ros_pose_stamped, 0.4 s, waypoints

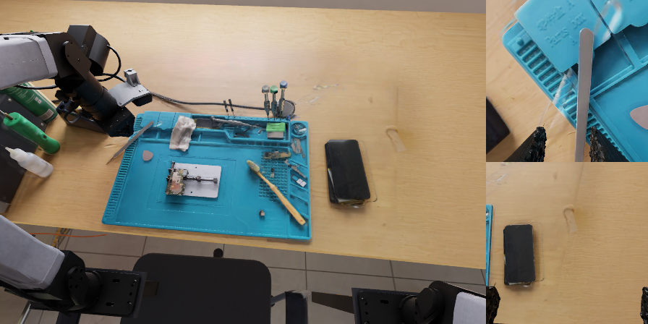R 270 -354 309, 47 1 -88, 0 -100 -2, 94. L 350 316 48, 10 0 -99, -63 -77 -7, 32. Camera 31 -9 557, 43 6 -90, 7 -100 -3
right_pose: {position: {x: 0.2699, y: -0.3541, z: 0.3092}, orientation: {x: -0.970, y: 0.004, z: -0.241, w: 0.008}}
right_gripper: {position: 0.0940}
left_pose: {position: {x: 0.3501, y: 0.3162, z: 0.0484}, orientation: {x: -0.940, y: 0.337, z: -0.047, w: 0.019}}
left_gripper: {position: 0.0321}

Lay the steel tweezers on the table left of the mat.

left_pose: {position: {x: 0.3356, y: 0.3133, z: 0.0109}, orientation: {x: -0.941, y: 0.339, z: 0.014, w: -0.001}}
left_gripper: {position: 0.0324}
